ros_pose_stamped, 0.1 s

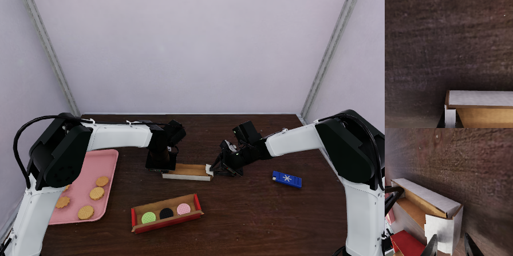R 353 -86 34, 13 70 -70, 2 -71 -71, 29. L 368 105 18, 28 1 -96, -7 -100 -3, 8. Camera -161 -2 665, 77 0 -64, 0 -100 0
right_pose: {position: {x: 0.3526, y: -0.0856, z: 0.0339}, orientation: {x: -0.922, y: 0.015, z: -0.064, w: 0.381}}
right_gripper: {position: 0.0289}
left_pose: {position: {x: 0.3682, y: 0.1050, z: 0.0178}, orientation: {x: -0.989, y: 0.038, z: -0.142, w: 0.010}}
left_gripper: {position: 0.0080}

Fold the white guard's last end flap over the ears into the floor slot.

right_pose: {position: {x: 0.3548, y: -0.0714, z: 0.0311}, orientation: {x: -0.920, y: 0.016, z: -0.062, w: 0.388}}
right_gripper: {position: 0.0295}
left_pose: {position: {x: 0.3682, y: 0.1050, z: 0.0177}, orientation: {x: -0.989, y: 0.038, z: -0.141, w: 0.009}}
left_gripper: {position: 0.0000}
